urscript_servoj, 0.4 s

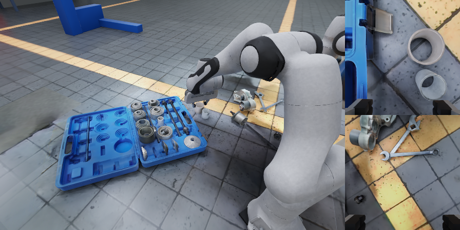R joints -1 -39 0 -158 1 119 45, 329 -306 312, -1 1 -100, -1 -100 -1, 78. L joints -9 30 0 -112 1 141 45, 611 202 116, 0 1 -100, -18 -98 -1, 62. Camera -43 746 759, 66 -36 -66, -48 -88 0
servoj([-0.0099, -0.6749, 0.0041, -2.7584, 0.0147, 2.0785, 0.7771]) # right
rq_move(0) # right
servoj([-0.1593, 0.5184, -0.0074, -1.9506, 0.0183, 2.4693, 0.7805]) # left
rq_move(52) # left

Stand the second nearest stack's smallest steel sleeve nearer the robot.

servoj([-0.0669, 0.5155, 0.0019, -1.9457, -0.0048, 2.4576, 0.8970]) # left
rq_move(85) # left
